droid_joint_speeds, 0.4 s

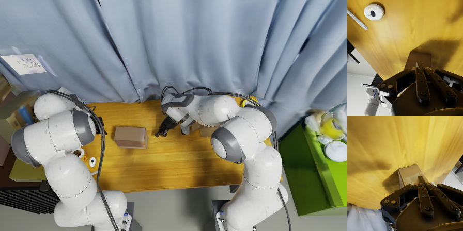R joints 26 20 6 -126 63 137 -99, 419 86 103, -22 62 -76, -94 9 34, 0. L joints 7 15 14 -128 -27 114 131, 433 383 110, -22 -48 -85, 98 -11 -19, 0. Camera -134 10 1202, 53 -2 -85, -2 -100 0

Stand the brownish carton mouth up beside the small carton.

[0.07, 0.15, 0.06, 0.14, 0.05, 0.10, 0.04, 1.00, -0.06, 0.00, -0.08, -0.11, -0.09, 0.13, -0.01, 1.00]
